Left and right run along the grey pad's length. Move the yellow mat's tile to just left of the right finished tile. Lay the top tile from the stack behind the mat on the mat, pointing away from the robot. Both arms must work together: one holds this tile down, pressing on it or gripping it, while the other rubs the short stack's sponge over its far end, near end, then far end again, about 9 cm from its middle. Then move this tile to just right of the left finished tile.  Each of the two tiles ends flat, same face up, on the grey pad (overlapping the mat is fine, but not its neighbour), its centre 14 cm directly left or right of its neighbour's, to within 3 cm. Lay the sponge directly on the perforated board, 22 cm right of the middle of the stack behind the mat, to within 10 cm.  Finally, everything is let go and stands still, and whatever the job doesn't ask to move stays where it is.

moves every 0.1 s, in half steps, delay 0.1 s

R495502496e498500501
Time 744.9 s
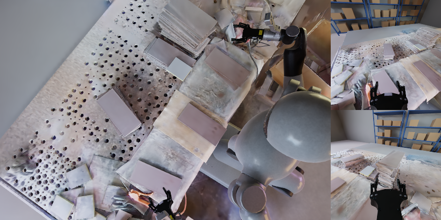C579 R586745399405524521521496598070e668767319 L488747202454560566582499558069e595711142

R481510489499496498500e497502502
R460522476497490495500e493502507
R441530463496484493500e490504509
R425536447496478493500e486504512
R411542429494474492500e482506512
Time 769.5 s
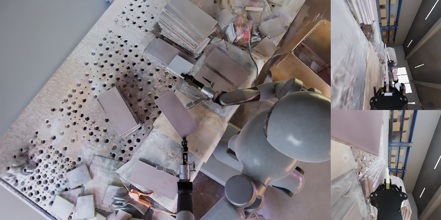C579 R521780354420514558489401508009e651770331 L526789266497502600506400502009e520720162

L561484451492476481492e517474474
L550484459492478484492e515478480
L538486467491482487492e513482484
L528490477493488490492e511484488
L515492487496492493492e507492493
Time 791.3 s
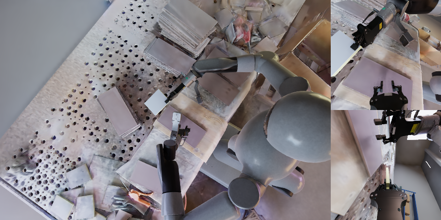C579 R499788315430532436475405479009e622749359 L524798283532580551595475479033e509716177

R475502517501508497491 L513496527503520512509
R480502516502506499491 L514496524502518511506
R478502517502508499491 L513496527502518511510
R476506518502508496491 L513496527501520512509
R477504516501508497491 L512494525502518511506
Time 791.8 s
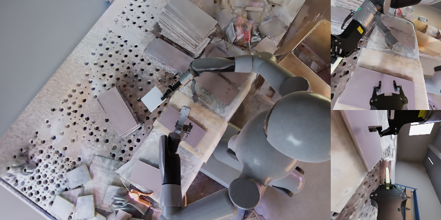C579 R493789319427534441472406480009e619749358 L528798289532583546592485463048e505717185

R477502516502508499491 L512494525503518512510
R477504516501508497491 L513496527503518512510
R477504516501508497491 L513496527502518511507
R477504516502510496491 L512498525501518512510
R477506516502510496491 L513498527501518512508
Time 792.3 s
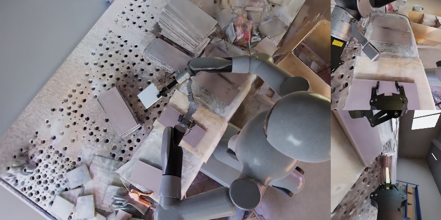C579 R488789323424536446469407481009e615750357 L531798294531585543586494450060e503717192

R478504515501510497491 L515498526502516511505
R477506516501510497491 L509510520498510508500
R477508516502512496491 L507520514496504505500
R478506515502512496491 L506520513496502505500
R481506511501510497491 L503522505
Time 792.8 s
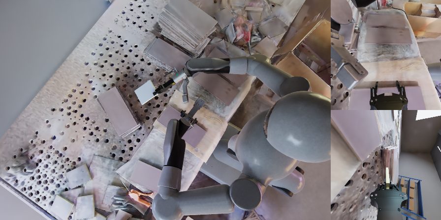C579 R481791328420539455464408483009e612750356 L534801300529588538580500441068e501717201

R480506513501510497491 L498522501
R482506512501510497491 L493516493
R485504510501508497491 L491508490
R482508510502510496491 L482502483497494502500
R478510515502514496491 L479500480495492503500
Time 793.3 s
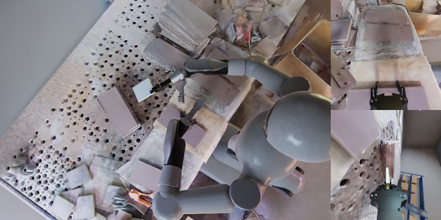C579 R477793331417542462461409486009e610750354 L533804298527589537581500441068e501718202

R477510513501516494491 L477498480495490503500
R476510514501516494491 L475498481493490504500
R478508510502514496491 L476498482493490504500
R479510512502514496491 L477496484496490505500
R477512513501514494491 L475496481496488505500
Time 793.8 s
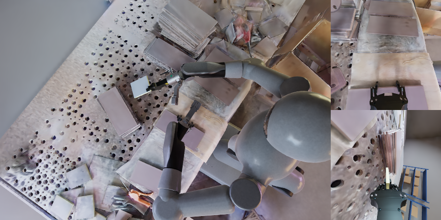C579 R471795335415545475456411490009e606751351 L529805293522591534585500447068e502717199

R477510513501514494491 L478496481495490503500e499486488
R477508513502516496491 L479498480495490503500e499486491
R477510513504516495491 L475498478493490504500
R480510509501514494491 L478498478493490504500
R478508510501514494491 L479498480497490502500
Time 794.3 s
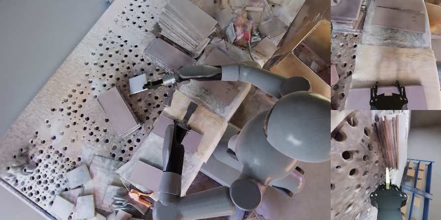C579 R465798339414550488451413495009e601752347 L523805288516594531589500455068e502715195

R477512513501514494491 L481496479500490500500
R478510510502514496491 L480498477500490500500
R486516507502510496491 L483498478500490500500
R489524502501506494491 L483500475500488500500
R492528503501504494491 L483500475500488500500
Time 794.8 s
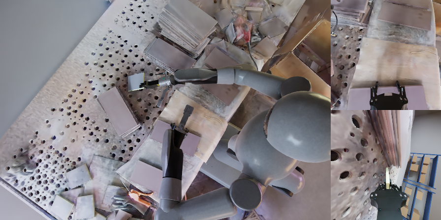C579 R461801342415553498447415499009e595751343 L519805283513594532593500462068e503714190

R499520498501502497519 L485500474500490500500e506486477
R506518498500500500519 L486498476500492500500e506484477
R509520499500500500516 L484498472500492500500
R513524501 L484498472500492500500
R511522502 L485500474500492500500
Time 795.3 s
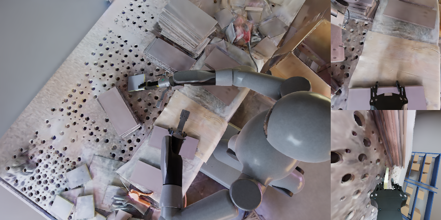C579 R460805342416554499446416500027e594751341 L516805277511594533595500469068e505712183

R516524502501500497516 L488500475
R520526501501500497516 L488500472
R520526501501500497511 L491500472
R522518500 L490498475
R525508498499500496500 L492498477
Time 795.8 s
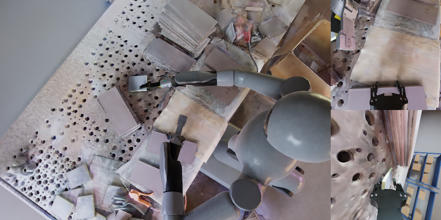C579 R464809342416555499445416500042e597753342 L513805270510594533596500472068e508710177

R529504500500500493500 L489498473
R530498502500500493500 L490500471500502500500
R528496503 L491500472
R518486502 L493500471500504500500
R508478502 L493500471500508500500
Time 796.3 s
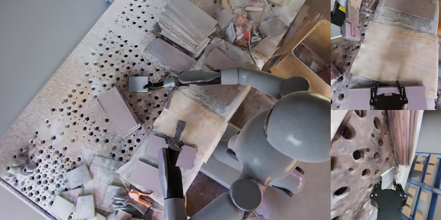C579 R470809342418558499442418500042e602754345 L512805264511594533595500470068e510709172

R503472501 L492500470498508501500
R501470502 L492500470498508501500
R501470502 L492500470500508500500
R501468502 L492502470500508500500
R501476502 L492502477
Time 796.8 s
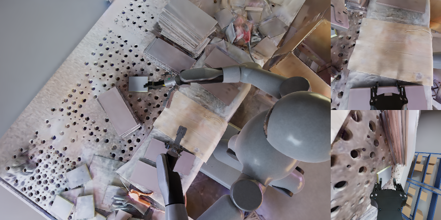C579 R470802342419558499442419500042e603753347 L511805257514594532592500461068e513707167

R501478502 L493490490
R503476501 L497476502501500502500
R501478502 L498476508
R501490502 L498478508
L499480506
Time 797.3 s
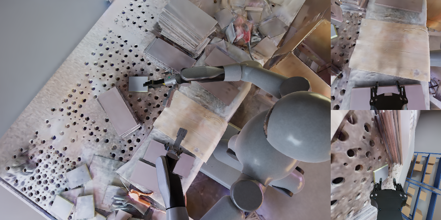C579 R470797342418558499442418500042e604752349 L511803255513594531592500460068e515705165

L498480504503500498500
L498482504
L497484502
L498484504
L498484504
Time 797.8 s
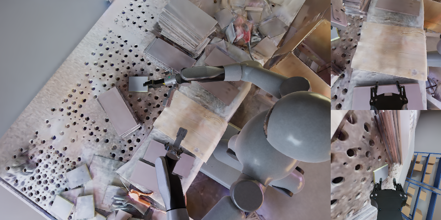C579 R470796342419558499442419500042e604752349 L511799255515594532592499460068e516705164

L498486504
L498486504
L501488504503500501500
L499488506
L498488504
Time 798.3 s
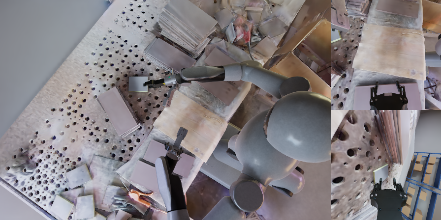C579 R471796342419558499442419500042e604752349 L511797255515593532592500460068e516704163

L498486504
L499488503502500499500
L499488503
L498488504
L498488504503498501500
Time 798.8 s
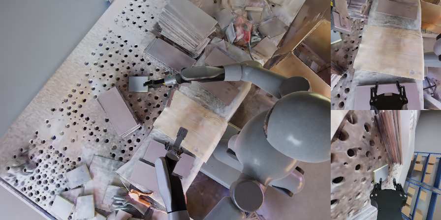C579 R471797342419558499442419500042e604752349 L511795255515593533591499460068e517704163

L498488504
L498490504
L498492504
L499494503
L499496503
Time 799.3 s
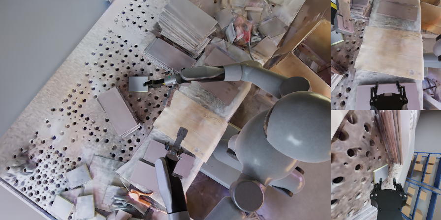C579 R471797342419558499442419500042e604752349 L511794256515593534592500460068e517704162

L499496503
L499496503
hold
hold
hold
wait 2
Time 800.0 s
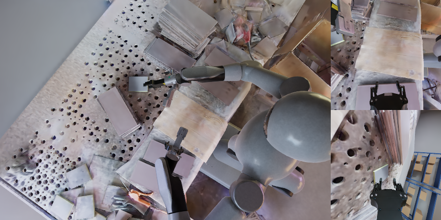C579 R471797342419558499442419500042e604752349 L511793256515593534592500460068e517704162

hold
hold
hold
hold
hold
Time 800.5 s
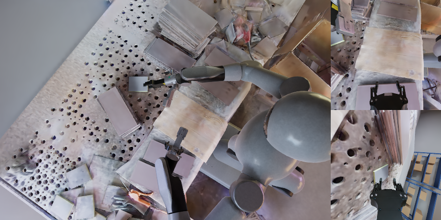C579 R471797342419558499442419500042e604752349 L511793256515593534592500460068e517704162

hold
hold
hold
hold
hold
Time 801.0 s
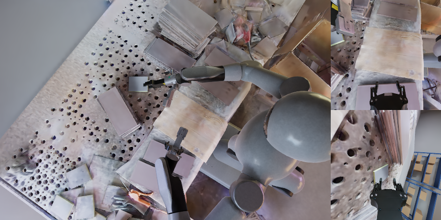C579 R471797342419558499442419500042e604752349 L511793256515593534592500460068e517704162

done
